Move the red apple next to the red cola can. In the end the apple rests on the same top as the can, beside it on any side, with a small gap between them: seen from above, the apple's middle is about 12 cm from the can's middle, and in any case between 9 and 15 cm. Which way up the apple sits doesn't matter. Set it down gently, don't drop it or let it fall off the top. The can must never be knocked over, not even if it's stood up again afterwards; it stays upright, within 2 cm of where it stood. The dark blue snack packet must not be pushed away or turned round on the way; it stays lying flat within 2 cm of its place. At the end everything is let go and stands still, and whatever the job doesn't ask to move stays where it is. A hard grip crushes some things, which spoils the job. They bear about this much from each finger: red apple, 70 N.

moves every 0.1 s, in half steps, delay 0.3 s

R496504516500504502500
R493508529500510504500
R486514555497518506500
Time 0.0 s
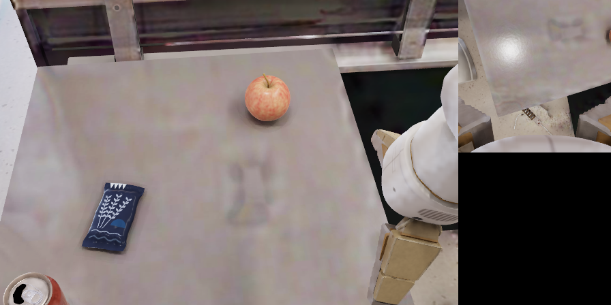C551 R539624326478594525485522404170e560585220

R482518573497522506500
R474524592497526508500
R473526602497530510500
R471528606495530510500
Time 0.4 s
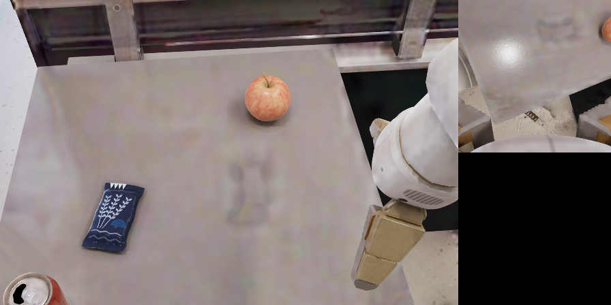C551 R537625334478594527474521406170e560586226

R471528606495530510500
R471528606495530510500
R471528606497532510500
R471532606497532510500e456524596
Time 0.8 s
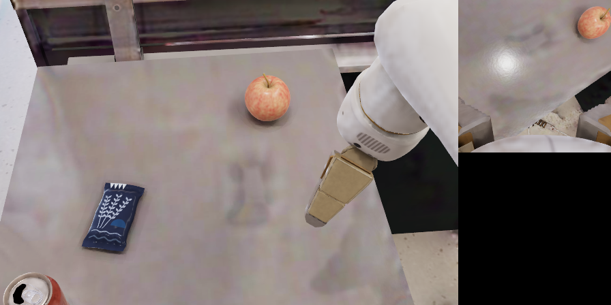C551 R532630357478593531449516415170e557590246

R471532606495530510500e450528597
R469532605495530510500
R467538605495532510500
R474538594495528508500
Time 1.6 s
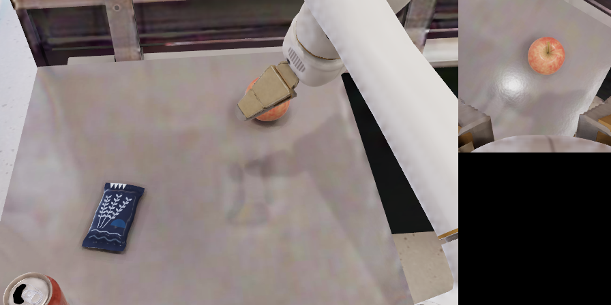C551 R522639397480591536416503447170e541605283

R494516523498506502500
R499510512e485504509
R500506504e488494499
hold
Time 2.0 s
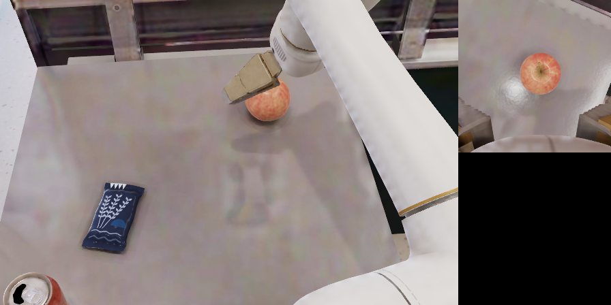C551 R519644405481591537411500454170e536611292

hold
hold
hold
R501520510
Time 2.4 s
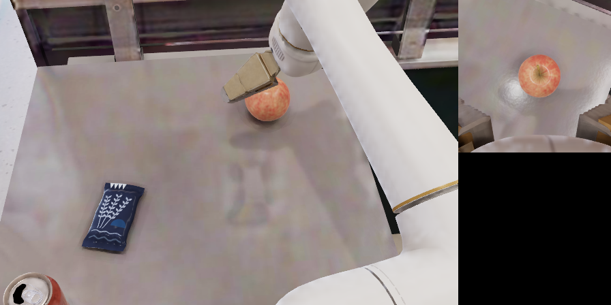C551 R519645406481591537411500454170e535612293

R500540518
R500562524500500500469
R497568526500500500469
R499546514498500500482
R499534512498500500477
R499536514500500500479
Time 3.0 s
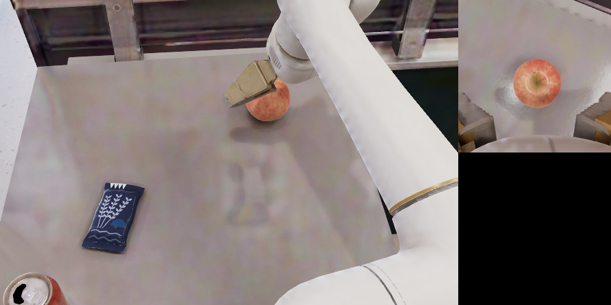C551 R518652410480590538411500454149e535613294

R497534512500500500471
R497522506498500500481
R500510504498500500460
R502506502500500500460
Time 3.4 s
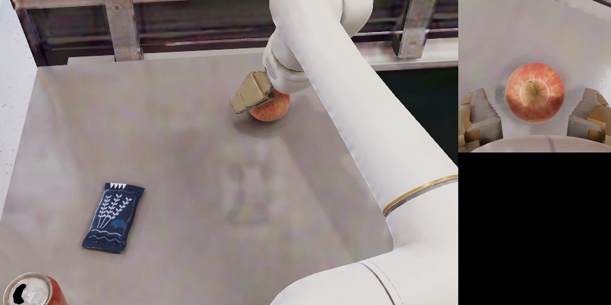C551 R518661413480591538411500454111e535615296

R502502500500500500460
R502502498500500500460
R502502500500500500460
R502502500500500500460
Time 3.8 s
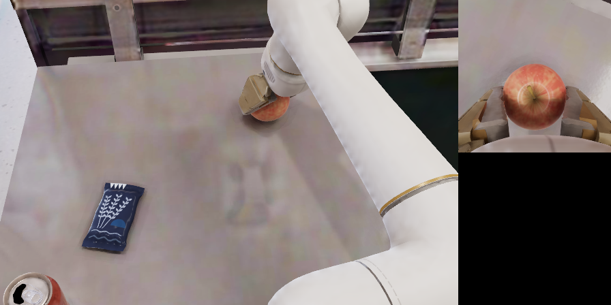C551 R517662413480591537411500454076e535616297

R500484498
R498466496
R493444489
R488434481
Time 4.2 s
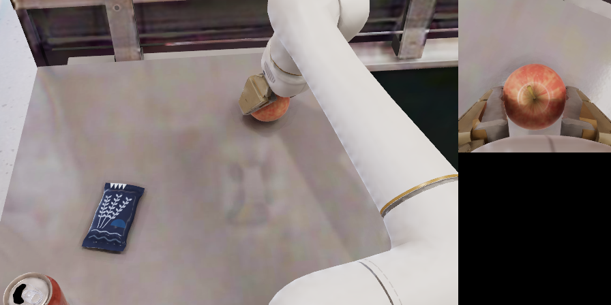C551 R518662413480591537411500454076e535616297

R489454487
R496478498
R498494500
hold
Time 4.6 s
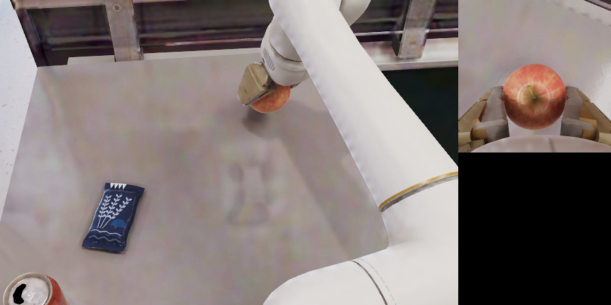C551 R517652410481591537411500454076e534615296

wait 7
R493500485500494500490
R485498470500488500490
R473490447500478500490
R467488432500472500490
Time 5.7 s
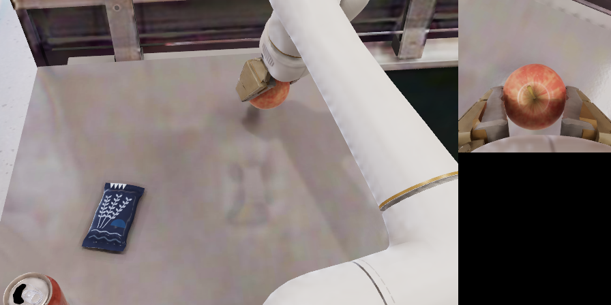C551 R516651410480591537412500453076e534613295

R462486420500466500490
R459486411500462500490
R455486407502462502490
R457486409502462502490
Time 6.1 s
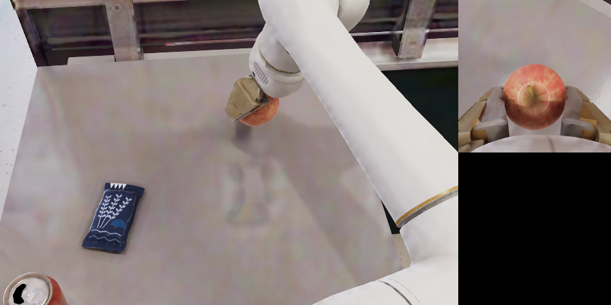C551 R509651396474591532423500436076e538604284

R459488407500462500490
R457492409500462500490
R455496407500462500490
R457496407500462502490
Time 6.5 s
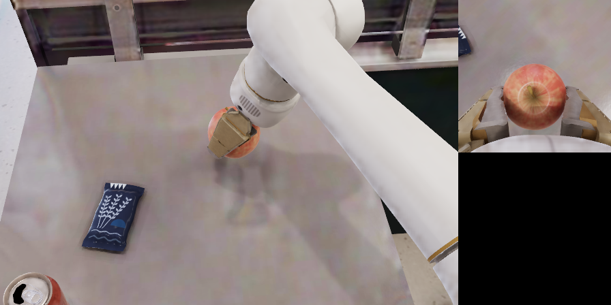C551 R500650378466591523444500417075e544597272

R457498409500462502490
R459500411502462500490
R455504409502462500490
R455506409500462500490
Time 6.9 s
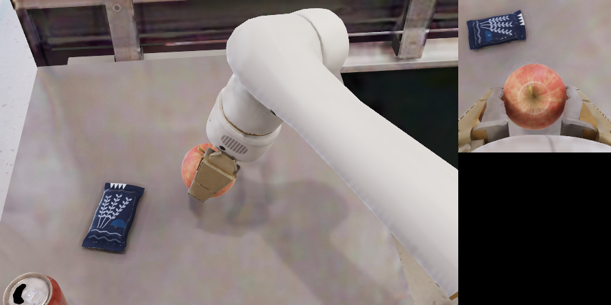C551 R491650361461591513466499406075e547593264

R457512409500462500490
R459518409500462500490
R464522422500472500490
R467524432500482500490
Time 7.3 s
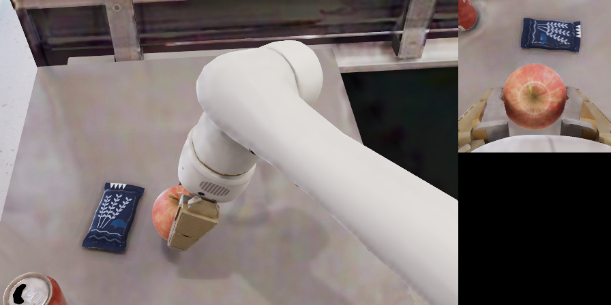C551 R481652340458591501498500400075e549590255

R477528447500490500490
R484528460
R491524475
R494520483
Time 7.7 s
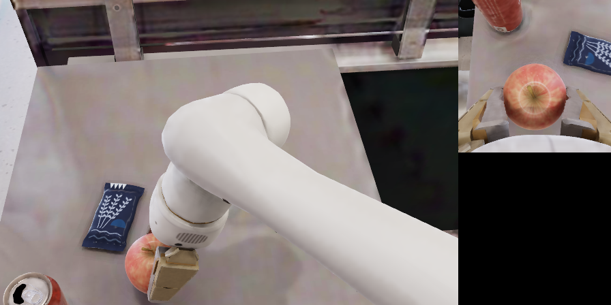C551 R475657328459591495512500401075e550589251

R497514492
R499510494
R498506498
R498504498
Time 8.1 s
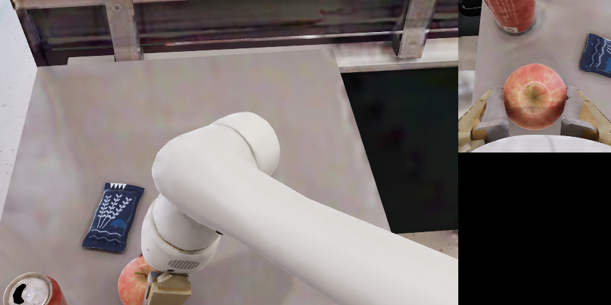C551 R473661323459591495513500401075e551588248

R498504498
R498504498
R498504498
R498504498
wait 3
R500502498498500500538
R500500498498500500538
R502494500500500500540
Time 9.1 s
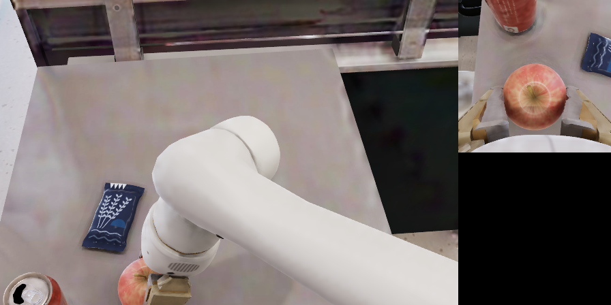C551 R473662323459591495512501401075e551588248

R506486503502500500529
R514466503502500500535
R524448504500500500525
R533428507502502502530
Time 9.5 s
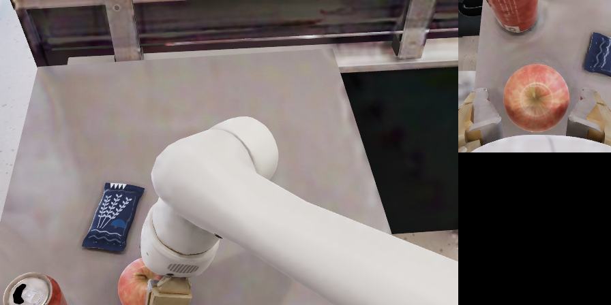C551 R473662323459591494513499401120e551588248

R539418510502502502521
R537420510502502500511
R529430509
R516460506
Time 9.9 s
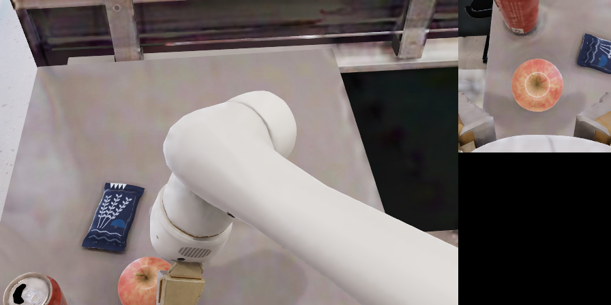C551 R479649323459591494513499401168e552588246

R506486503
R502496500
R502496500
R502496500
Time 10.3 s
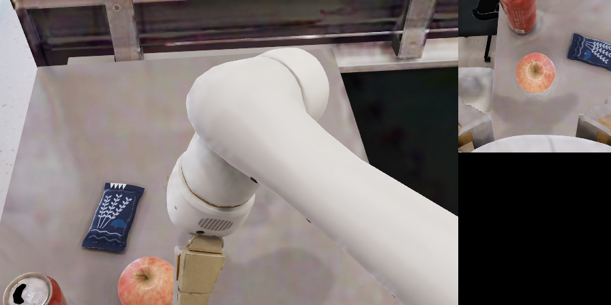C551 R482641324459591494512499401169e552587245

R502496500
R502496502
hold
hold
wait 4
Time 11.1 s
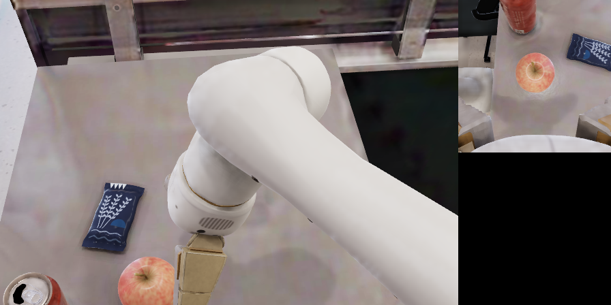C551 R482641324459591495512500401169e552587244

hold
hold
hold
hold
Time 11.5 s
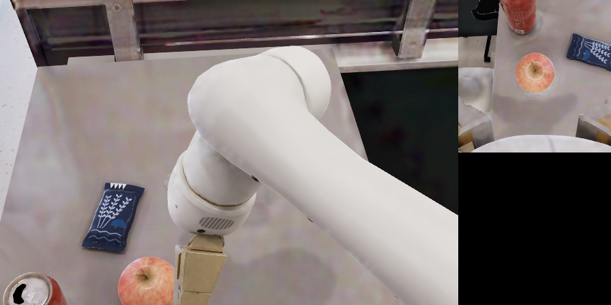C551 R482641324459591495512500401169e552587244

hold
hold
hold
hold
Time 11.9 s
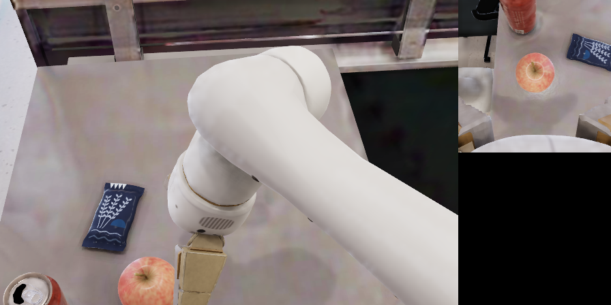C551 R482641324459591495512500401169e552587244

done
